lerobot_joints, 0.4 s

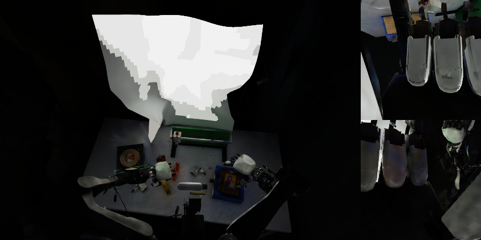R joints -88 -26 44 -5 85 -42, 310 -235 187, -18 70 -69, -83 -49 -28, 96, tips 38 133 71, 41 7 80, 26 76 7, 41 75 -8, 54 72 -21. L joints 47 -48 53 53 -34 31, 316 126 72, -52 -27 -81, 46 -89 0, 28, tips 45 -97 67, 45 -43 70, 25 -71 7, 30 -78 -18, 50 -69 -22. Camera -93 22 1288, 56 0 -83, -2 -100 -2
{"right_j1.pos": -87.7, "right_j2.pos": -25.9, "right_j3.pos": 43.6, "right_j4.pos": -4.6, "right_j5.pos": 85.2, "right_j6.pos": -41.7, "right_grip.pos": 100, "right_thumb_x.pos": 38.1, "right_thumb_y.pos": 133.3, "right_thumb_z.pos": 70.7, "right_index_x.pos": 40.7, "right_index_y.pos": 7.2, "right_index_z.pos": 79.8, "right_middle_x.pos": 26.0, "right_middle_y.pos": 75.7, "right_middle_z.pos": 6.5, "right_ring_x.pos": 40.7, "right_ring_y.pos": 74.5, "right_ring_z.pos": -7.5, "right_little_x.pos": 54.4, "right_little_y.pos": 72.2, "right_little_z.pos": -21.2, "left_j1.pos": 47.2, "left_j2.pos": -47.9, "left_j3.pos": 52.6, "left_j4.pos": 53.2, "left_j5.pos": -34.2, "left_j6.pos": 30.6, "left_grip.pos": 30, "left_thumb_x.pos": 45.4, "left_thumb_y.pos": -96.9, "left_thumb_z.pos": 67.4, "left_index_x.pos": 44.6, "left_index_y.pos": -42.8, "left_index_z.pos": 70.3, "left_middle_x.pos": 25.4, "left_middle_y.pos": -71.1, "left_middle_z.pos": 6.6, "left_ring_x.pos": 30.0, "left_ring_y.pos": -77.8, "left_ring_z.pos": -17.5, "left_little_x.pos": 50.5, "left_little_y.pos": -69.0, "left_little_z.pos": -21.6}

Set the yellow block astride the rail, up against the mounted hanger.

{"right_j1.pos": -87.7, "right_j2.pos": -25.9, "right_j3.pos": 43.6, "right_j4.pos": -4.6, "right_j5.pos": 85.2, "right_j6.pos": -41.7, "right_grip.pos": 100, "right_thumb_x.pos": 38.1, "right_thumb_y.pos": 133.3, "right_thumb_z.pos": 70.7, "right_index_x.pos": 40.7, "right_index_y.pos": 7.2, "right_index_z.pos": 79.8, "right_middle_x.pos": 26.0, "right_middle_y.pos": 75.7, "right_middle_z.pos": 6.5, "right_ring_x.pos": 40.7, "right_ring_y.pos": 74.5, "right_ring_z.pos": -7.5, "right_little_x.pos": 54.4, "right_little_y.pos": 72.2, "right_little_z.pos": -21.2, "left_j1.pos": 47.3, "left_j2.pos": -48.7, "left_j3.pos": 53.3, "left_j4.pos": 54.2, "left_j5.pos": -34.0, "left_j6.pos": 28.6, "left_grip.pos": 37, "left_thumb_x.pos": 45.4, "left_thumb_y.pos": -96.7, "left_thumb_z.pos": 67.3, "left_index_x.pos": 44.6, "left_index_y.pos": -43.0, "left_index_z.pos": 70.2, "left_middle_x.pos": 25.4, "left_middle_y.pos": -71.1, "left_middle_z.pos": 6.6, "left_ring_x.pos": 30.0, "left_ring_y.pos": -77.8, "left_ring_z.pos": -17.6, "left_little_x.pos": 50.4, "left_little_y.pos": -69.0, "left_little_z.pos": -21.6}
